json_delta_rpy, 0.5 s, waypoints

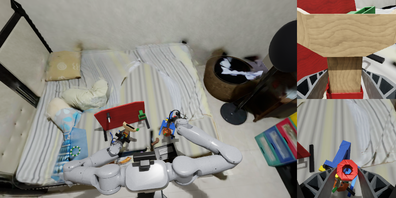R 423 -268 396, 65 -4 -76, -7 -100 0, 28. L 417 155 220, 83 -37 -42, -50 -83 -26, 44. Camera -106 -20 1524, 55 -4 -84, -10 -99 -2

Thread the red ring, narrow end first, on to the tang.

{"right": {"position": {"x": 9.7, "y": 30.4, "z": 5.0}, "rotation": {"roll": 0.0, "pitch": -0.9, "yaw": 2.1}, "grip": 0.00}, "left": {"position": {"x": -0.1, "y": -0.1, "z": -0.3}, "rotation": {"roll": 0.0, "pitch": -0.1, "yaw": 0.0}, "grip": 0.00}}
